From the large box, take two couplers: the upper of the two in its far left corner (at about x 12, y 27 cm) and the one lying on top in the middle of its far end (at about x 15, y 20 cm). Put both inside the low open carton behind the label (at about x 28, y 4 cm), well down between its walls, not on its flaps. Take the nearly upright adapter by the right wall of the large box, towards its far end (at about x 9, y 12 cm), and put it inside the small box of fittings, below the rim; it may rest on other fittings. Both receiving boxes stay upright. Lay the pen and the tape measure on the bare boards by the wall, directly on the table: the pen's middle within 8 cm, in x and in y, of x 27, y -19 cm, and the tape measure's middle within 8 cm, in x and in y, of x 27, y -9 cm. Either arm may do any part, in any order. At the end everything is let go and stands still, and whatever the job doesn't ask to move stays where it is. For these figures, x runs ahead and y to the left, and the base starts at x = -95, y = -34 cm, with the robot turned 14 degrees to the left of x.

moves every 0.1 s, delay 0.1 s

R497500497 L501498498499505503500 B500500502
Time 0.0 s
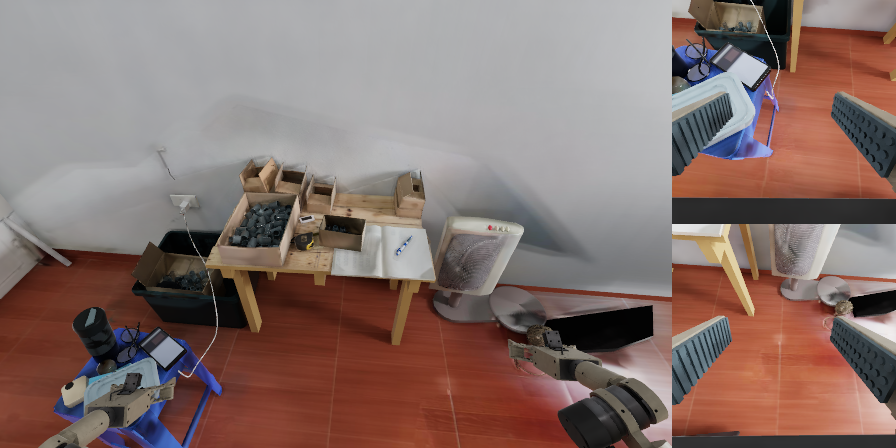C541 R616682347507574567600497494076e617635230 L391703335498575567600501501076e385636218 E500541

R493500494499501500500 L502495497497511506500
R485500487498502501500 L503491495495520512500
R478500481498502501500e501500491 L504488493494527516500
R474500477498502501500e499500489 L505487492493529517500
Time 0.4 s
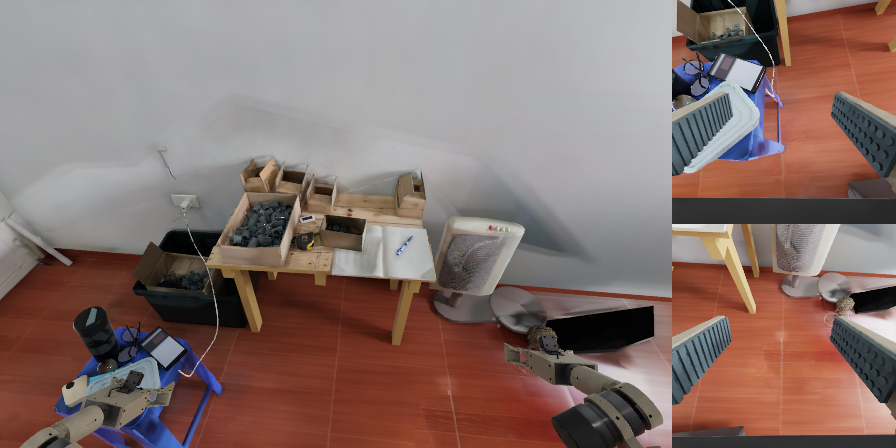C541 R610682342508576565600498491076e614635228 L393700332504579561594517472076e373633223 E500541

R472500475497502501500 L504487492493530518500
R470500474497503501500 L503487492493531518500
R470499475497503501500 L504487492493530517500
R470500474497503502500 L504486492494529517500
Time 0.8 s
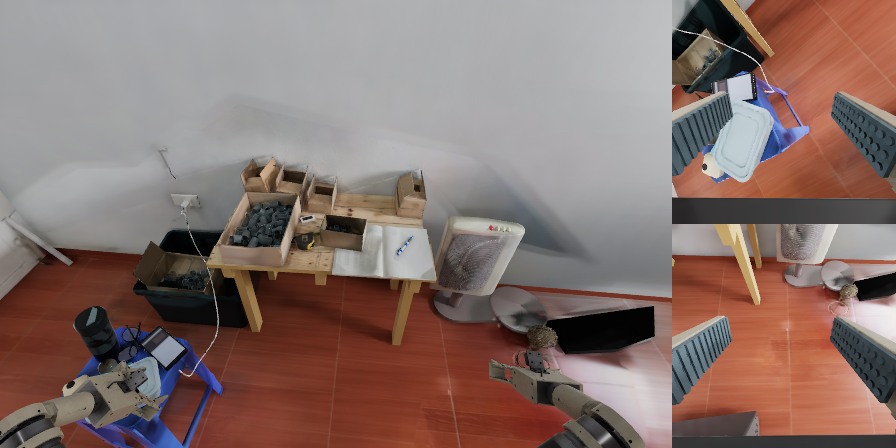C541 R598681331510579561599498487076e608635222 L395694328507587548564533430076e356625235 E500542

R469500474497503501500 L503487492493530517500
R469500474497503501500 L503488491493530518500
R469499474497503502500 L503487491494530518500
R470500473497502501500 L504487491494532513500e488477529
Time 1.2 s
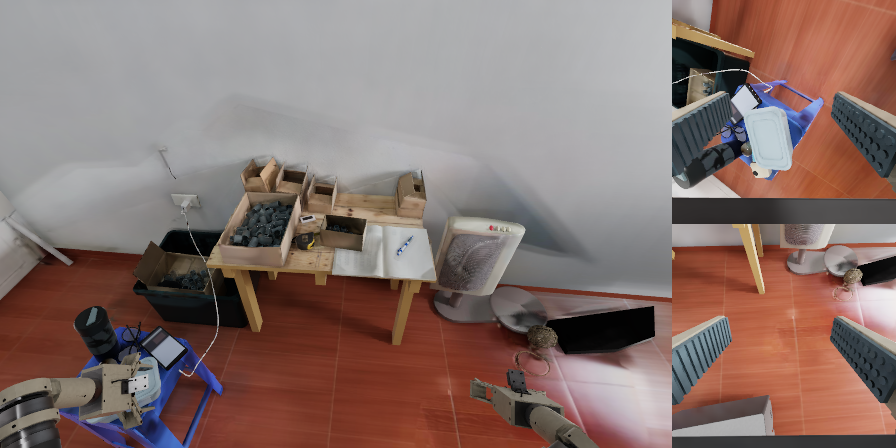C541 R585681319511581557598499482076e598635216 L396689323502593536515536408076e347615250 E500542

R470500474497502501500 L504487491494533510500
R470500474497503502500 L502487489494533508500
R470499474497503501500e488496492 L503488488494533507500
R470499473497503501500e491497495 L502488488495533506500e495488510
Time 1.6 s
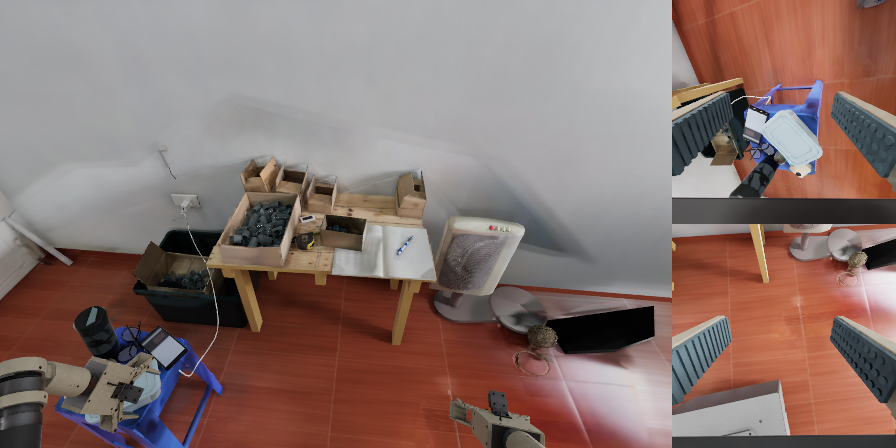C541 R571680308512584553598499478076e589632211 L398684318506597525462525411076e343606259 E500542

R470499475497503501500 L503488488494534506500e499493507
R470500474497503501500 L504489487494534506500
R470500474497503501500e490496496 L503489488495533505500
R472500476497502501500e494498500 L502490487495533506500e506496512
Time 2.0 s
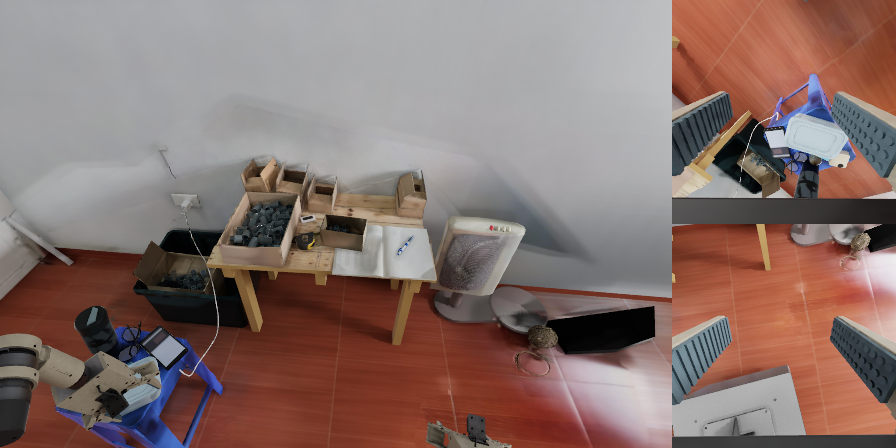C541 R558680297514587548596500473076e583630208 L400679312507599512420513442076e342600265 E500542

R474498478498502501500 L502490486494534507500e511503511
R479499481498502501500 L504491488494530505500
R483500485498501501500e497499504 L503491489495527504500
R489500490e503503509 L502494492497519503500e510508503
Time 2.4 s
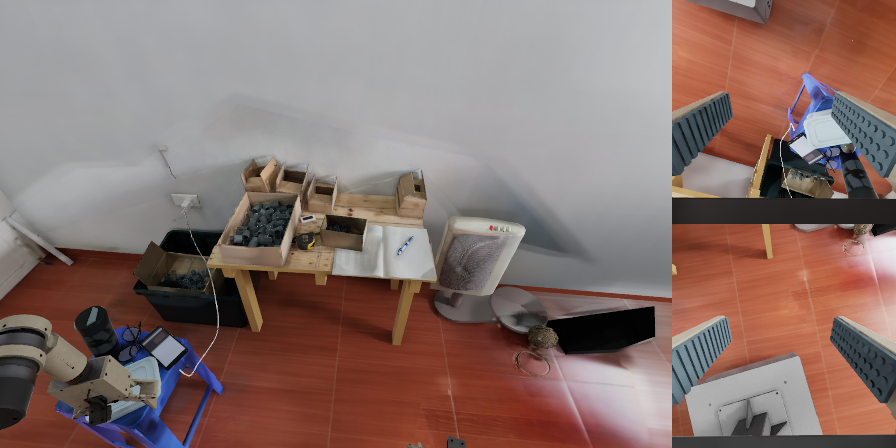C541 R549680288514588545596500471076e580629208 L401674306502600502401502486076e345599269 E500542

R494499496 L501497496499511502500e511517497
R497500498 L502500497499505500500
hold
hold
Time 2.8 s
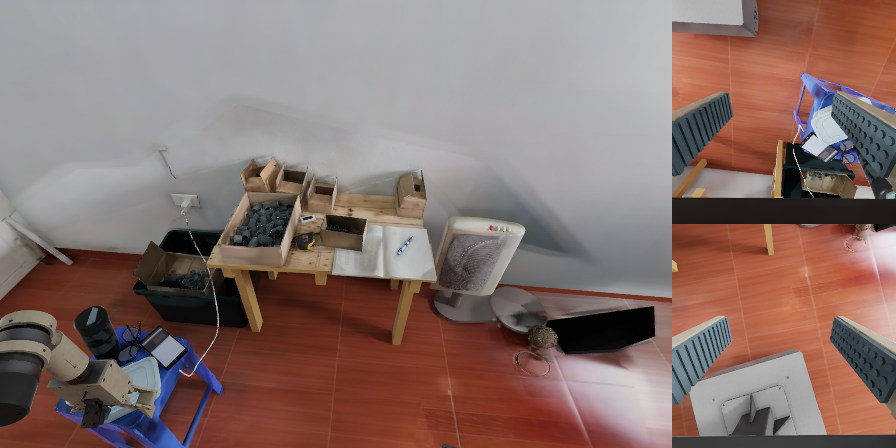C541 R547680287514588545596500471076e580629209 L401674305500600500400500496076e348602270 E500542

hold
B505500499
B510501498
B515501497
B518501497
B519502497
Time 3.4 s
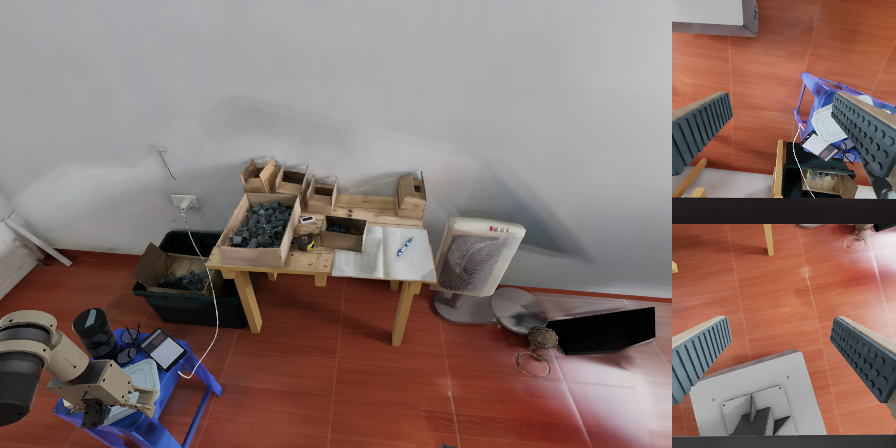C541 R547680288514588545596500471076e580629210 L401674306500600500400500496076e348602271 E500542

B519502497
B519503497
B520503496
B520503496
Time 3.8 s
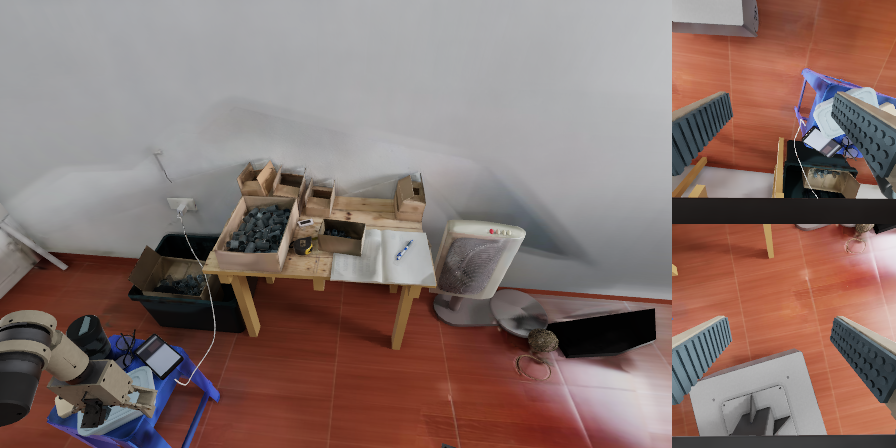C542 R546683289513588545596500471076e580632211 L400677307500600500400500495076e347605272 E500542

B520502496
B520502497
B519502497
B519503497
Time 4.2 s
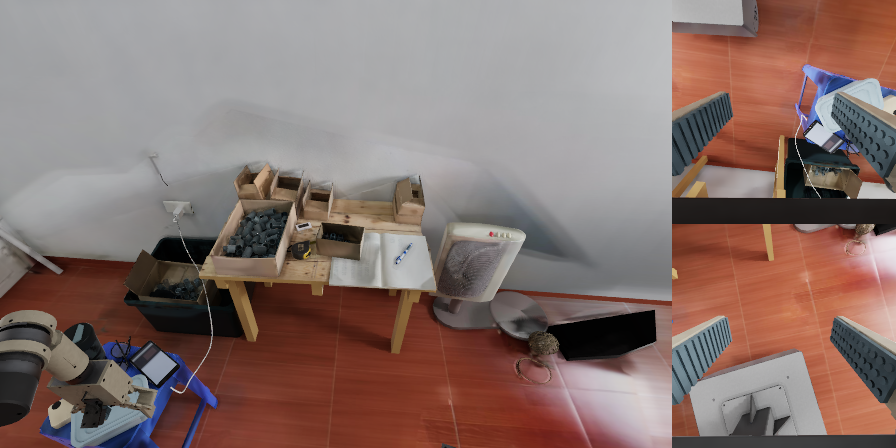C541 R545681289513588545596500471076e579631211 L399675306500600500400500495076e346603270 E500542

B519503497
B519503496
B520503496
B520502496
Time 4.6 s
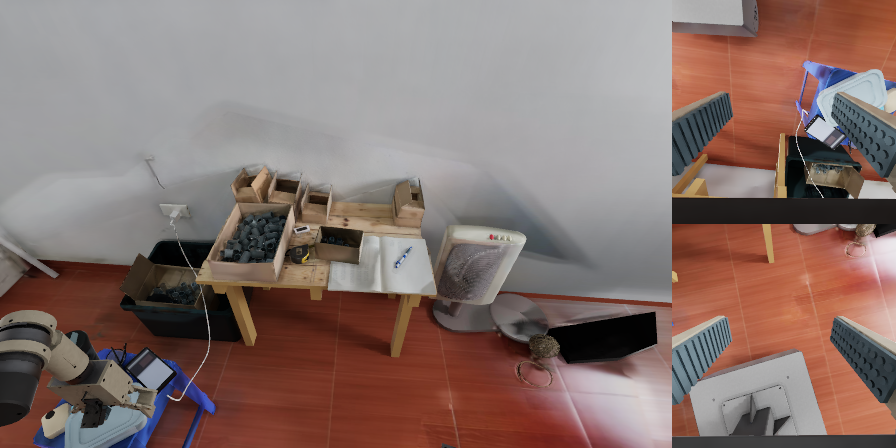C542 R543684290514588545596500471076e576633211 L397678308500600500400500496076e343606273 E500542

B520502497
B520502497
B519503497
B519503497
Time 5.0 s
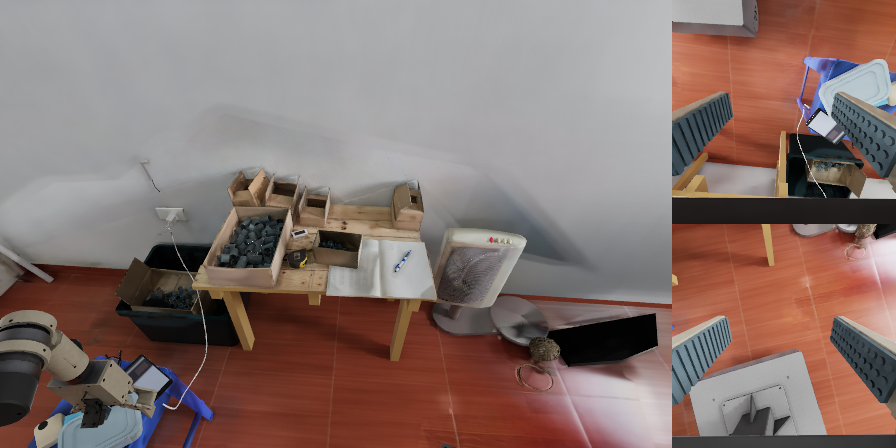C541 R546682292514588545595500470076e579631213 L400676310500600500400500496076e346604275 E500542

B519503496
B519503496
B520503496
B520502497
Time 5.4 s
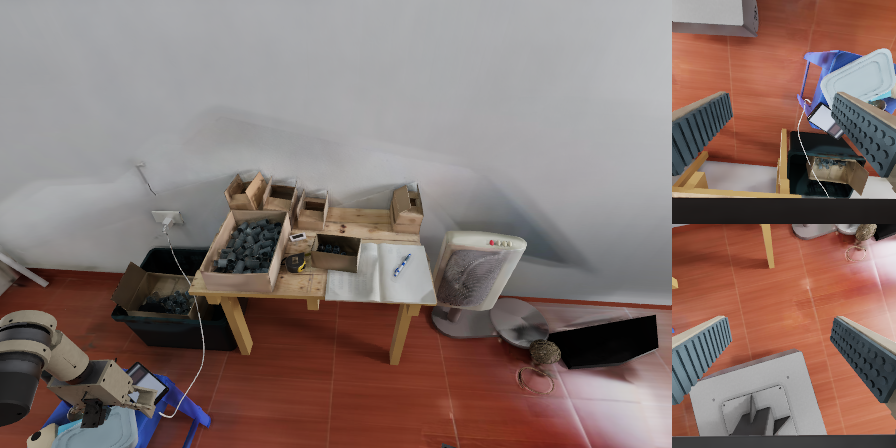C541 R546681289513588545596500472076e580630211 L399675305500600500400500494076e346603269 E500542

B520502497
B519502497
B519503497
B519503496
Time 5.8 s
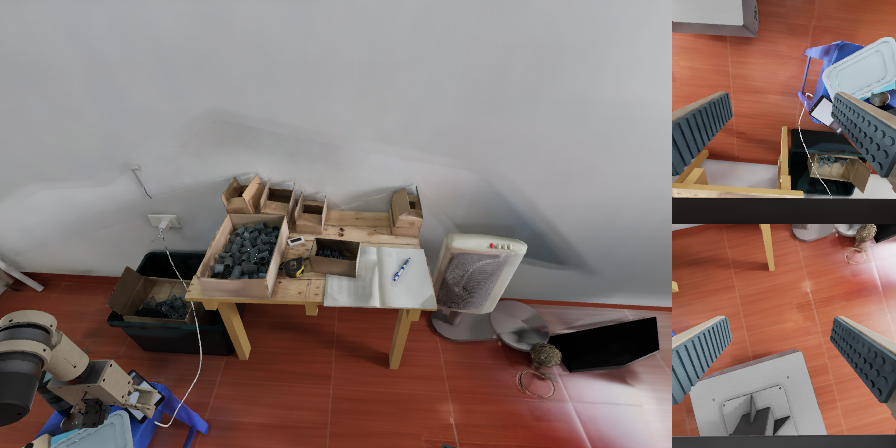C541 R543682290514588545595500470076e576631212 L397676309500600500400500496076e344604274 E500542

B519503496
B520503496
B520502497
B520502497
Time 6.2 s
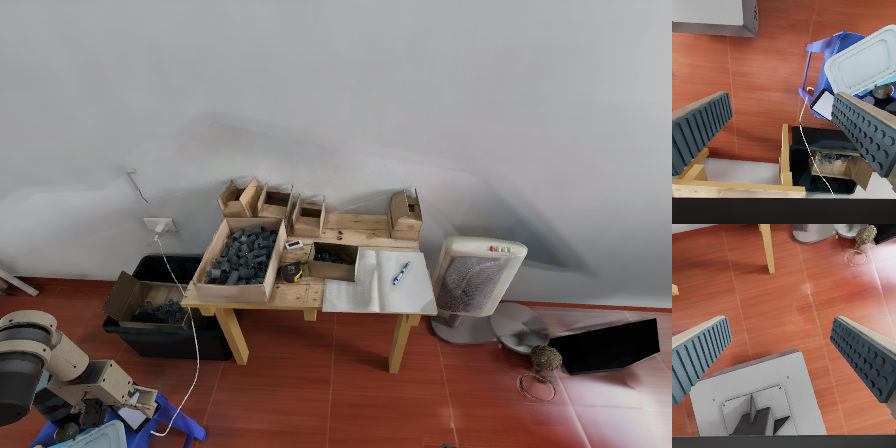C542 R545683289514588545596500471076e579632211 L399677307500600500400500496076e346605272 E500542

B520502497
B519503496
B519503496
B519503496
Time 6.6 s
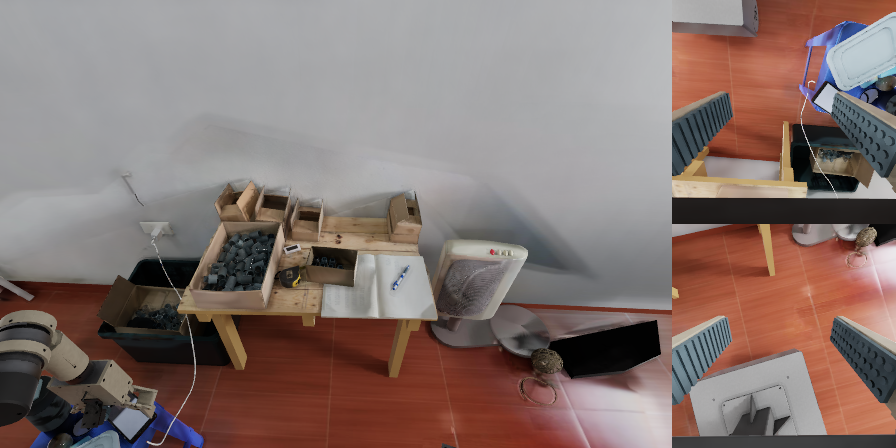C541 R548681289513588545596500471076e581631211 L401675307500600500400500496076e348603271 E500542

B519503497
B520502497
B520502497
B520502497
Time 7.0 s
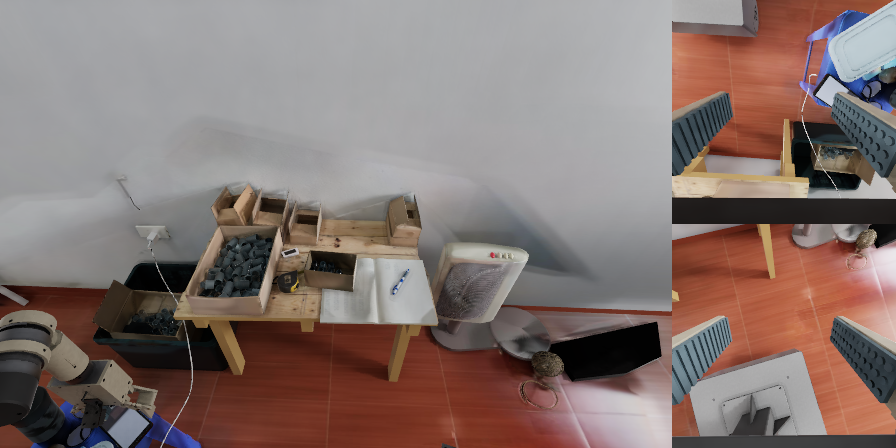C542 R540682289513588545596500471076e574632210 L394676306500600500400500495076e341604270 E500542

B520503496
B519503496
B519503496
B519502497
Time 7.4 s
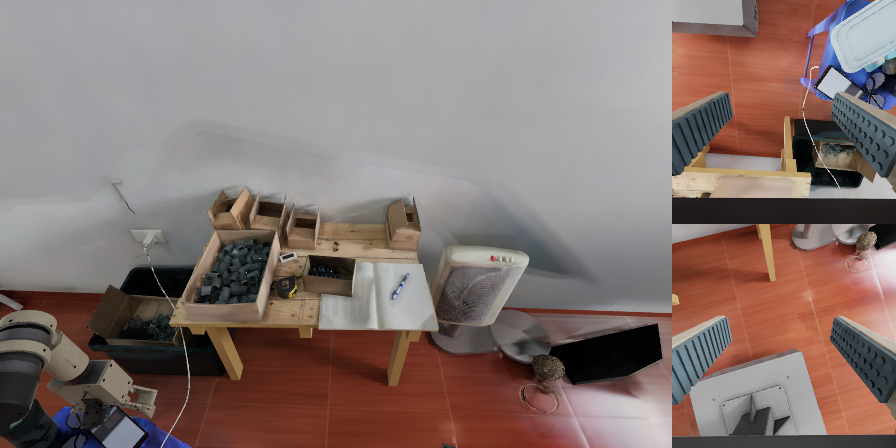C541 R544678289514588545595500470076e577628210 L398672308500600500400500496076e345600273 E500542

B519502497
B519502497
B520502496
B520502496
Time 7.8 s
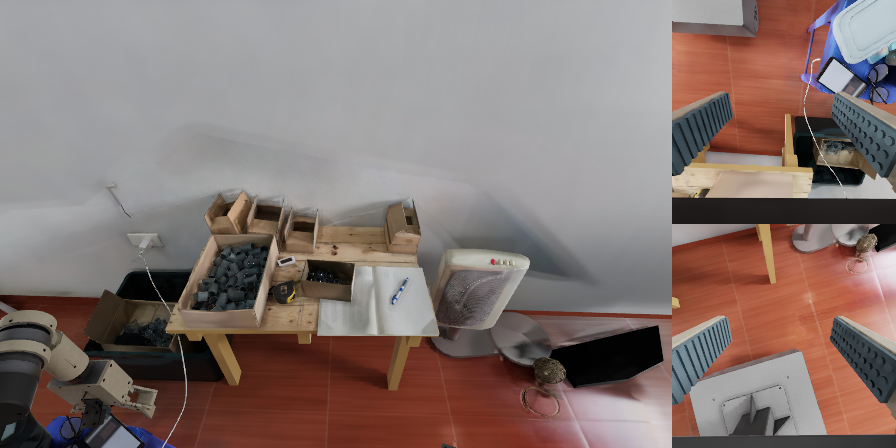C542 R545683288513588545596500471076e579632210 L399677305500600500400500495076e346605270 E500542

B520502497
B520502497
B519502497
B519502496
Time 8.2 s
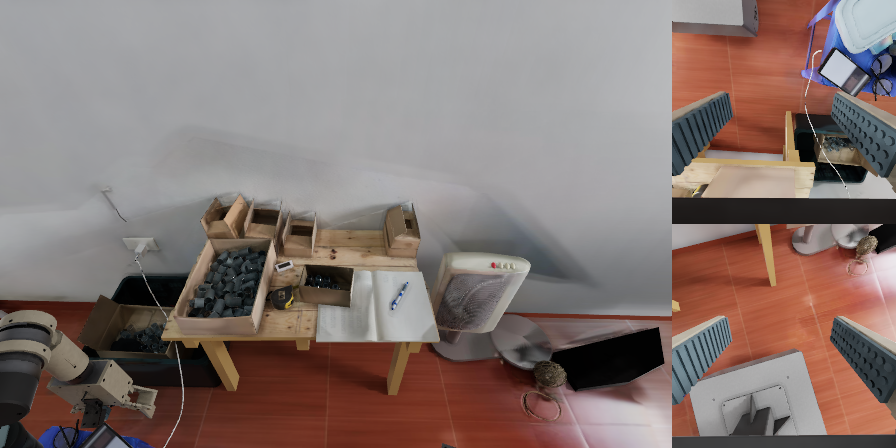C542 R545685289513588545596500471076e579634211 L399678306500600500400500495076e346606271 E500542

B519502496
B519502496
B519502497
B520502497
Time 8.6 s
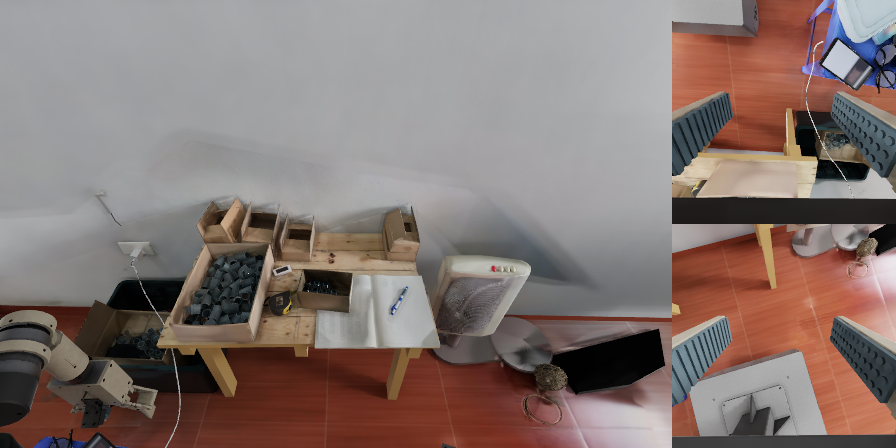C541 R543682290514588545596500471076e576632211 L397676308500600500400500496076e344604273 E500542

B520502497
B520502496
B520502496
B519502496
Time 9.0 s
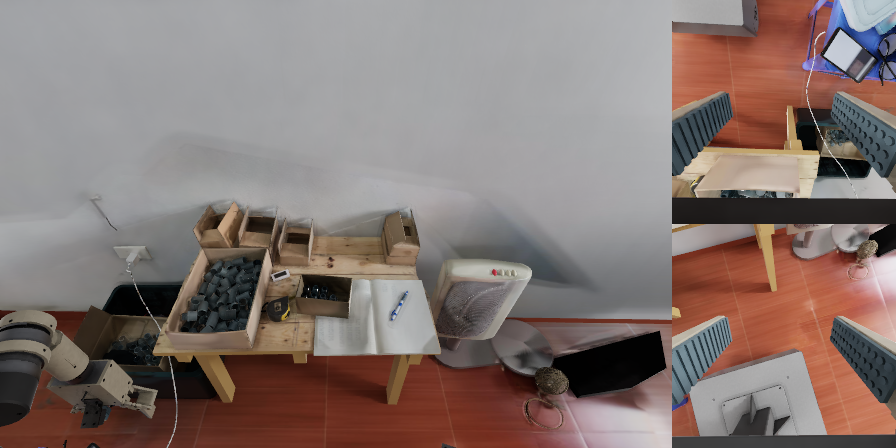C542 R541684292514588545595500470076e574633213 L395678311500600500400500496076e341606276 E500542

B519502497
B519502497
B519502497
B519502496
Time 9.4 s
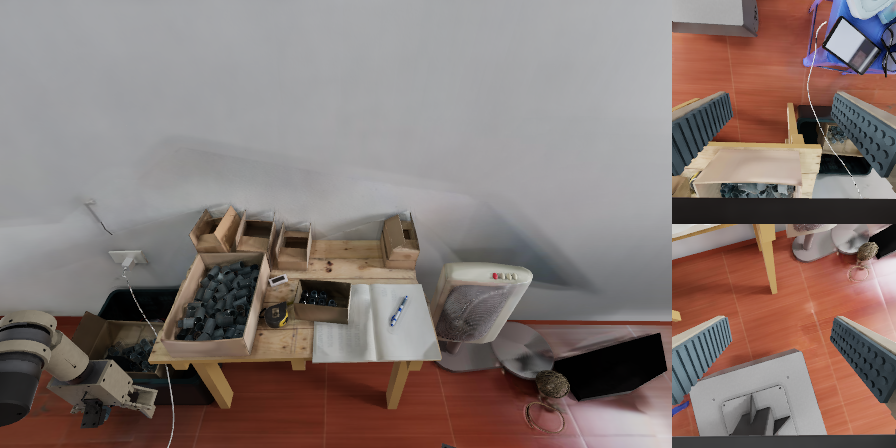C541 R547684288514588545595500470076e580633209 L401678307500600500400500497076e348606272 E500542

B520502496
B520502496
B520502497
B520502497
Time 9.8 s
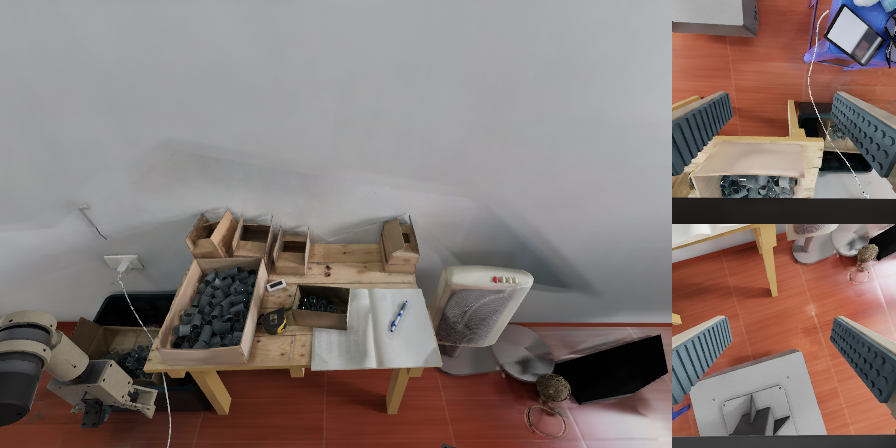C541 R547682289514588545596500471076e580631211 L400676307500600500400500496076e347604272 E500542

B519501497
B519501497
B519501497
B519501496
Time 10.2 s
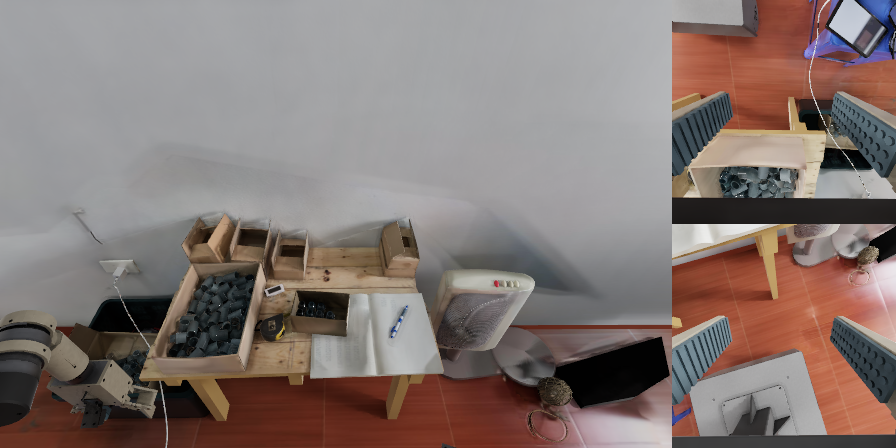C542 R545682289513588545596500471076e578631211 L398676306500600500400500495076e345604271 E500542

B520501496
B520501496
B520501497
B520500497
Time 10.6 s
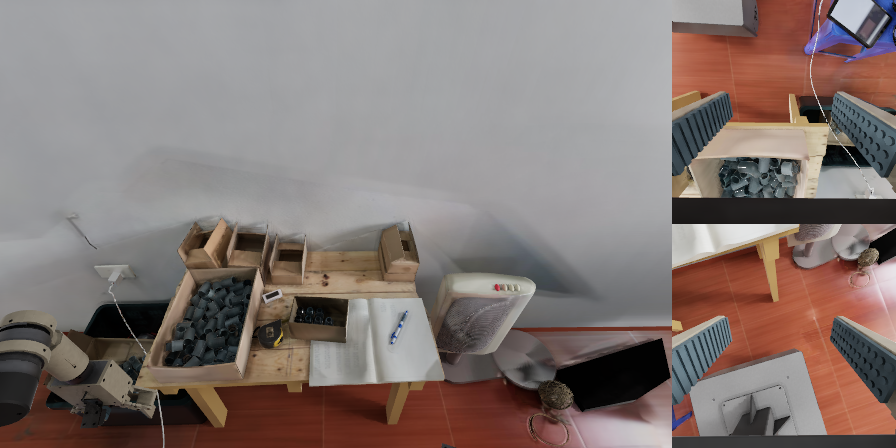C541 R545681291513588545596500471076e579630213 L399675308500600500400500495076e346603273 E500542

B520500497
B520500496
B519500496
B519500496
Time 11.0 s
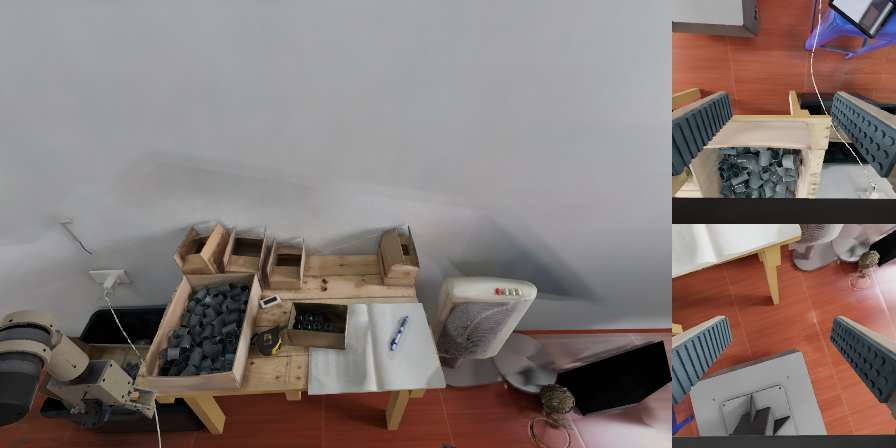C541 R544679291514588545596500470076e577628213 L398673310500600500400500496076e345601275 E500542

B519500497
B520501497
B520501497
B520501497
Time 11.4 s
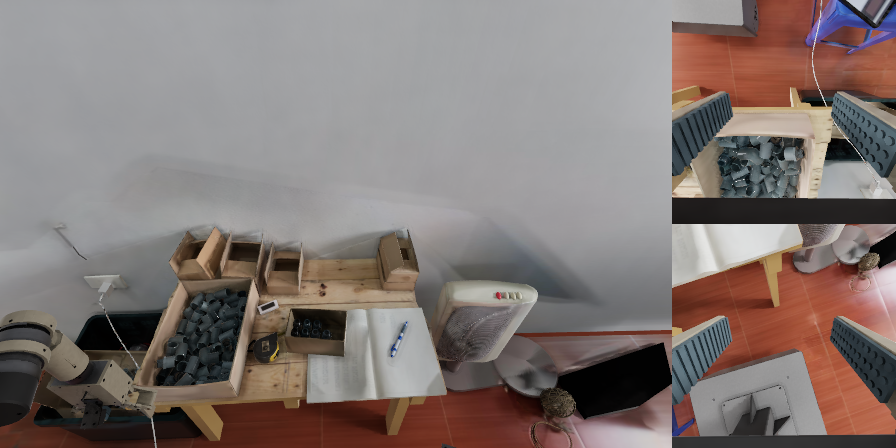C542 R544683289514588545595500470076e577632211 L398677308500600500400500497076e345605274 E500542

B520500496
B520500496
B519500496
B519500497
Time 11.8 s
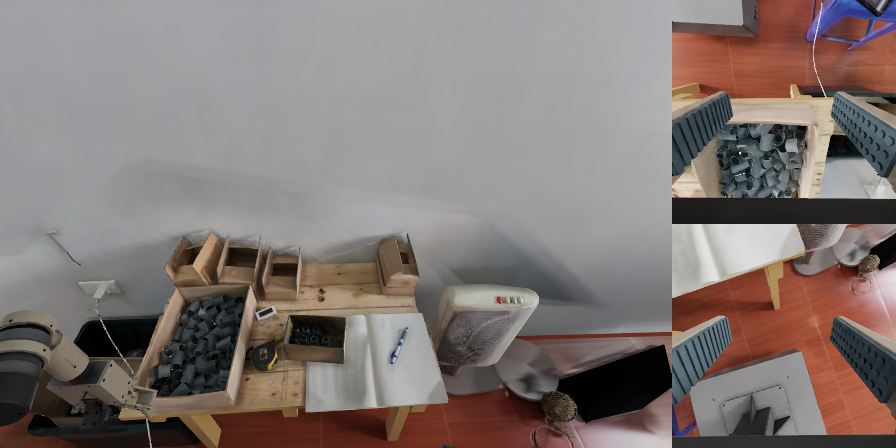C542 R545682290513588545596500472076e579632212 L398676306500600500400500495076e345604271 E500542

B519500497
B520500497
B520501497
B520501496
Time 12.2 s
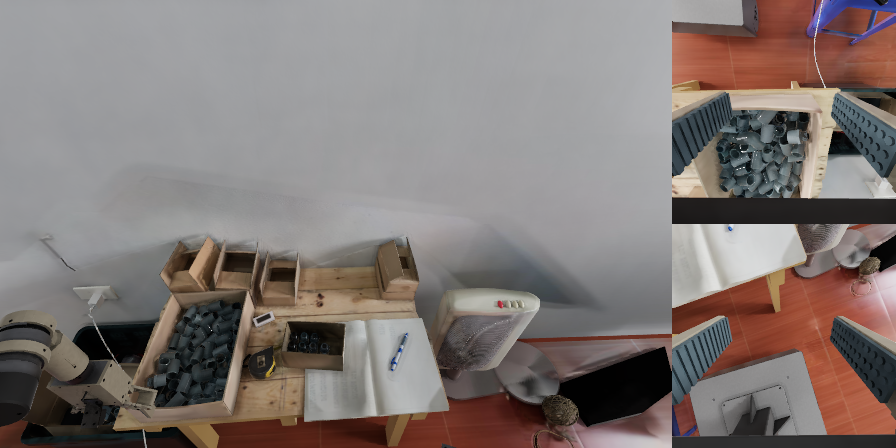C541 R545679289514588545596500471076e578629211 L399673307500600500400500496076e345601272 E500542

B520501496
B520500496
B520500497
B520500497
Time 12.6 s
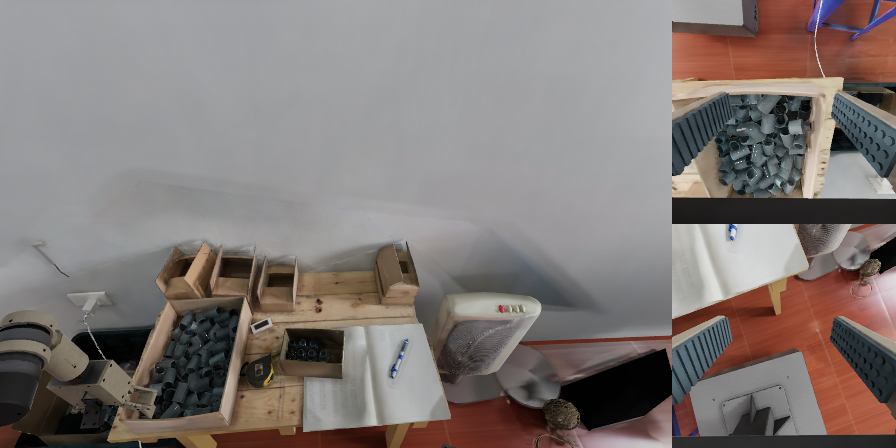C542 R546682289513588545596500471076e580631211 L400676306500600500400500495076e347604271 E500542

B519500497
B519500496
B519500496
B520500496
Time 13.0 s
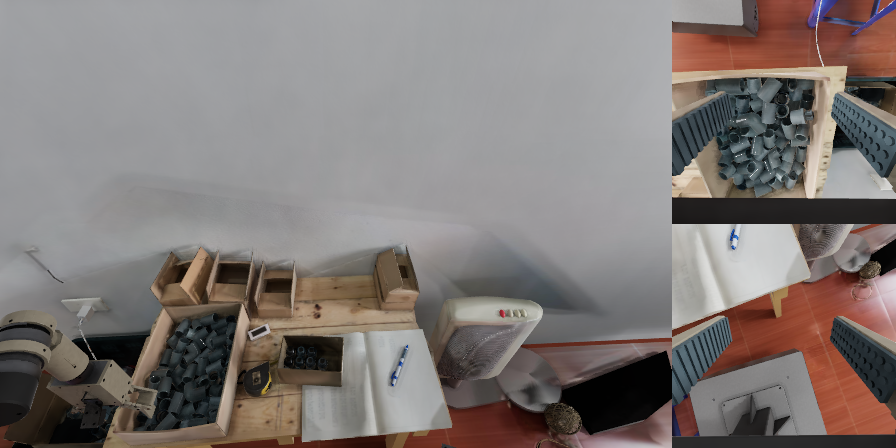C542 R545682288513588545596500472076e579631210 L399676305500600500400500495076e346604269 E500542

B520501497
B520501497
B520501497
B520500497
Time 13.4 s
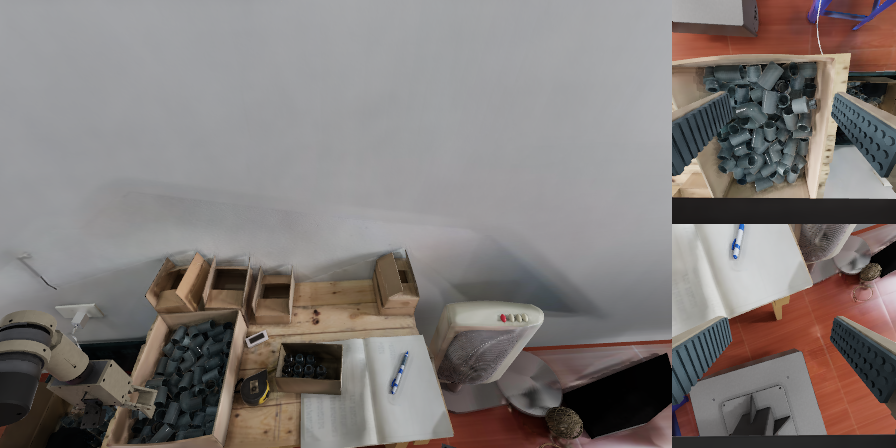C541 R545680289514588545596500470076e578630211 L399674308500600500400500496076e345602273 E500542

B520500497
B519500496
B519500496
B519500496
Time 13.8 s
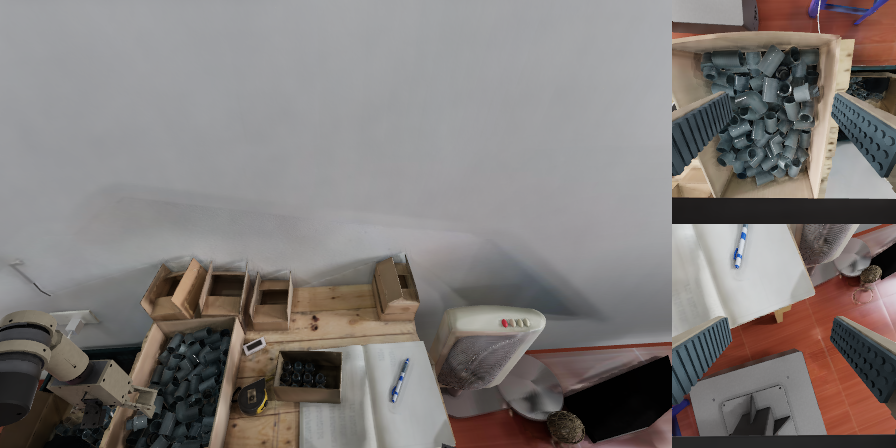C541 R546679296513588545596500471076e580628218 L399672313500600500400500495076e346601277 E500542

B520500497
B520501497
B520501497
B520501497
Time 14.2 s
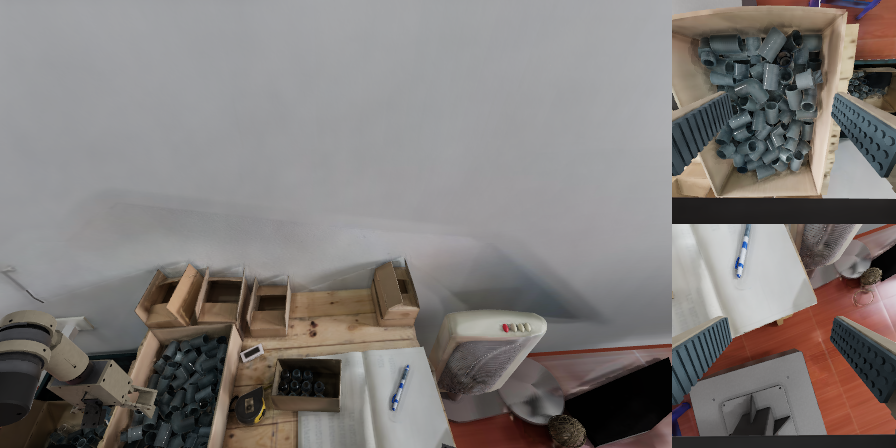C542 R544681289513588545596500472076e578630211 L397675305500600500400500495076e344603270 E500542

B520500496
B520500496
B520500496
B520500497
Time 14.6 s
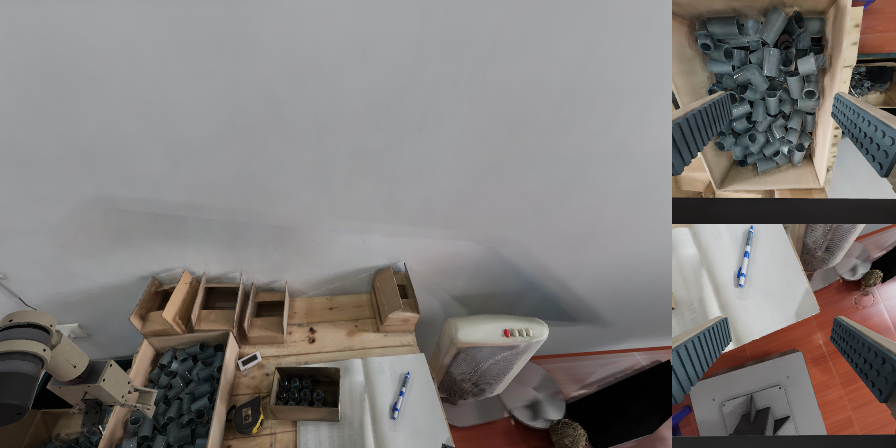C541 R546680296514588545595500469076e578629217 L400674316500600500400500497076e346602282 E500542

B519500497
B519501497
B519501496
B520501496
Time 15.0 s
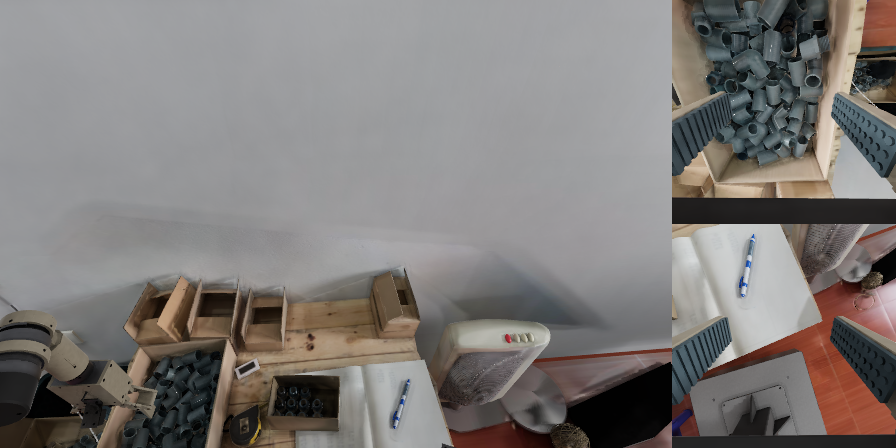C542 R546683289514588545596500471076e580632211 L400677307500600500400500496076e347605272 E500542

B520500497
B520500497
B520500497
B520500496
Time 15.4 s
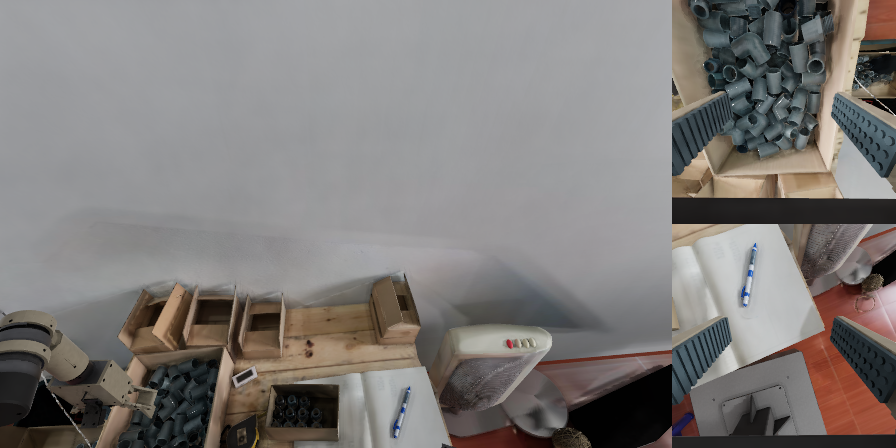C542 R545683289514588545596500471076e578632211 L399677307500600500400500496076e345605272 E500542

B520500496
B520500496
B519501497
B519501497
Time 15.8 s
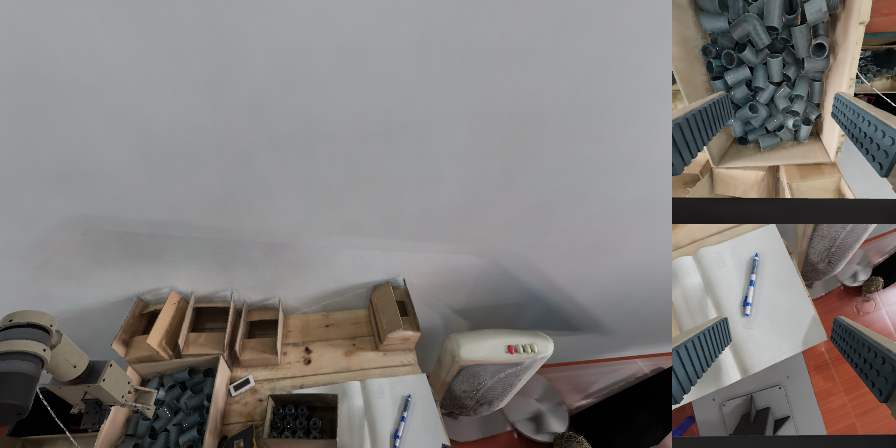C542 R545684288514588545596500471076e578633210 L399678306500600500400500496076e345606271 E500542

B519501497
B520500497
B520500497
B520500496
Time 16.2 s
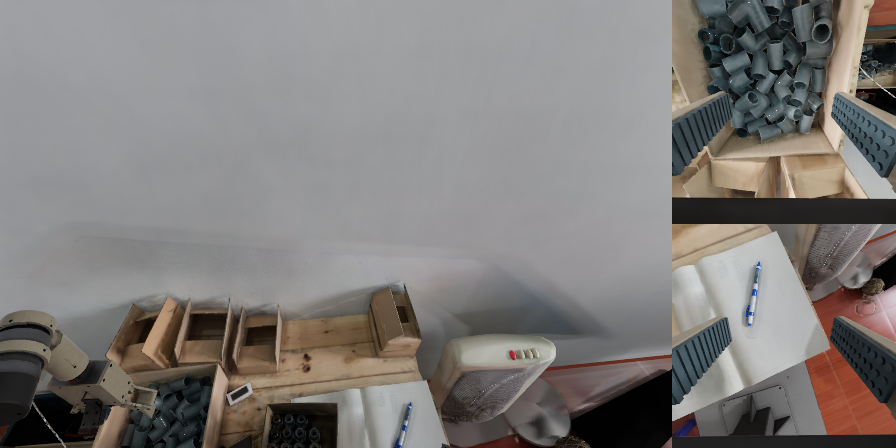C541 R544683290514588545596500471076e578632212 L398677308500600500400500496076e345605272 E500542

B520500496
B520501496
B520501496
B520501497
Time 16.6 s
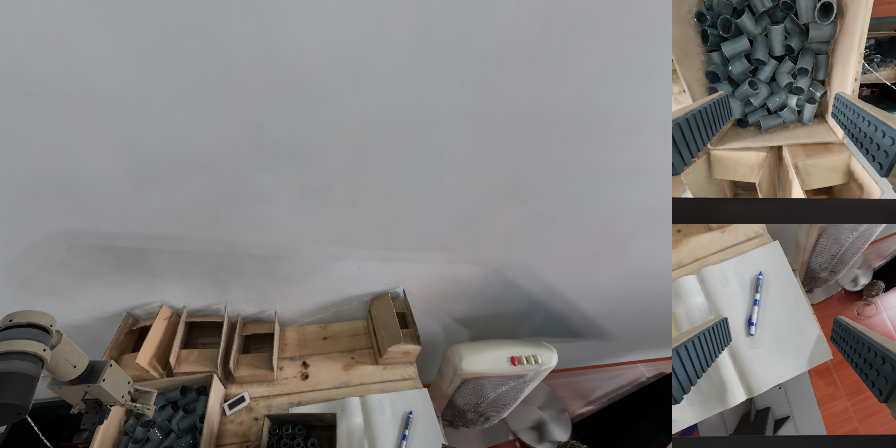C541 R545681292513588545596500471076e579631214 L399675309500600500400500495076e346603274 E500542

B520500497
B515500498
B510499498
hold
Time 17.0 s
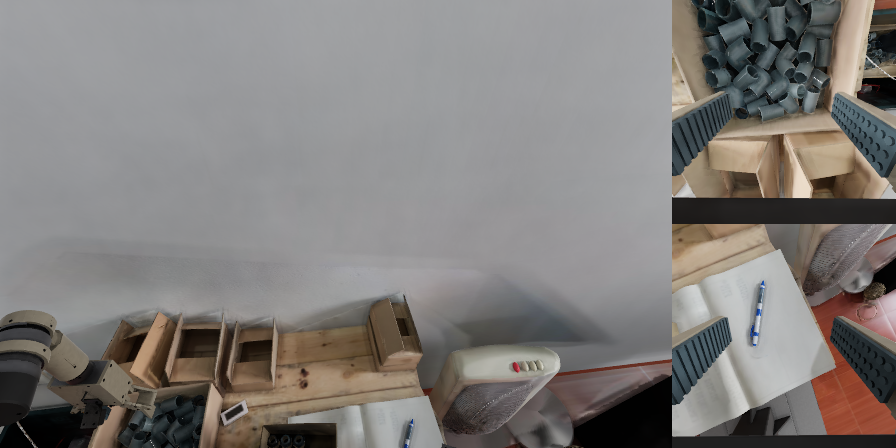C541 R550680288514588545596500471076e583630209 L404674306500600500400500496076e350602270 E500542

hold
hold
hold
hold
E540603
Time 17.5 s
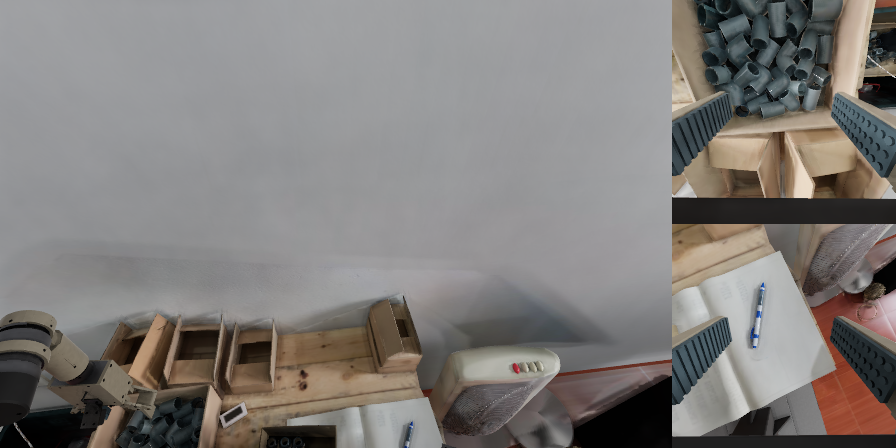C541 R544685289514588545595500470076e576634211 L397679308500600500400500496076e344607274 E502547

E540603
E516559
E501513
hold
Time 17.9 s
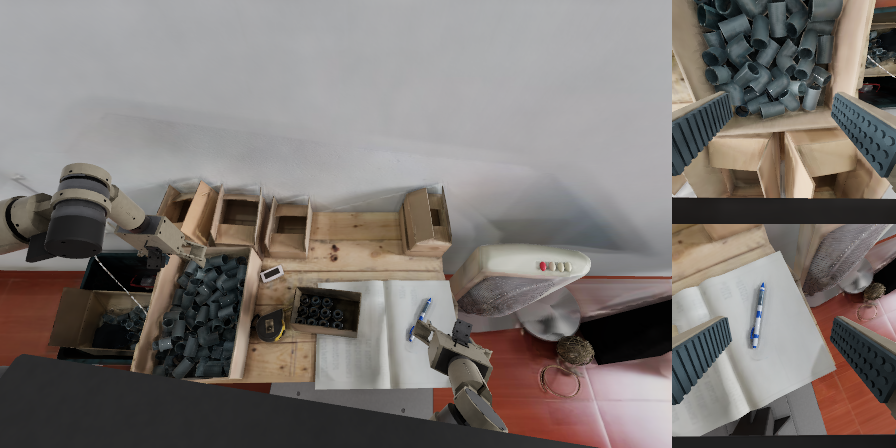C562 R551675281519588543591500458076e574625199 L409669318500600500400500509076e352597291 E508562

hold
L498504503501500503493
L495508505503501505493
L492513509505502508479e516521494
L489518512506503511483e522527491
